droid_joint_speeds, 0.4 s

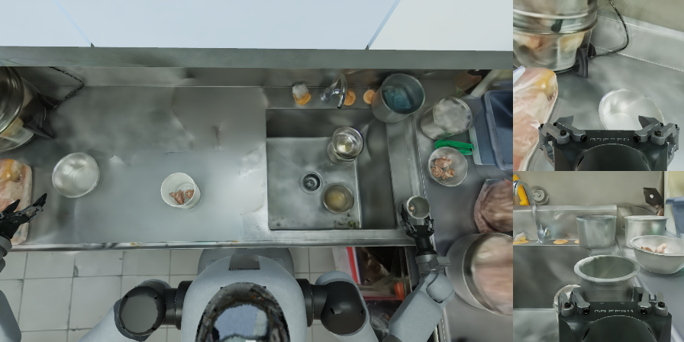R joints -116 62 82 85 42 7 -49, 257 -641 30, 97 0 -26, 0 -100 0, 71. L joints 155 -43 -109 -92 -76 32 35, 287 697 154, 78 0 -62, 17 -96 21, 101. Camera 152 -5 1147, 21 -3 -98, -1 -100 3

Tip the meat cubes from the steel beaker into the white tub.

[-0.17, 0.11, 0.13, 0.44, 0.00, 0.02, -0.04, 0.71, 0.00, 0.00, 0.00, 0.00, 0.00, 0.00, 0.00, 0.00]
